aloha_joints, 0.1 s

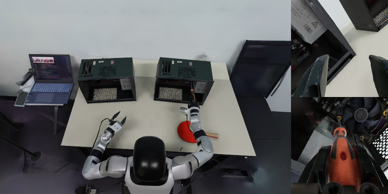R joints -50 -56 48 25 -47 21 -4, 465 -261 167, 100 -3 -2, 4 55 83, 22. L joints -1 52 -10 -3 -14 -21 -6, 327 176 124, 88 -47 0, -39 -73 -57, 45. Camera -165 13 1047, 57 2 -82, 6 -100 1
[-0.017, 0.916, -0.171, -0.058, -0.250, -0.372, -0.113, 0.56, -0.867, -0.973, 0.836, 0.432, -0.828, 0.361, -0.078, 0.28]

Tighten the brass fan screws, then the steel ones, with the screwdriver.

[-0.017, 0.916, -0.171, -0.058, -0.250, -0.372, -0.113, 0.57, -0.811, -0.939, 0.675, 0.444, -0.573, 0.252, -0.132, 0.00]
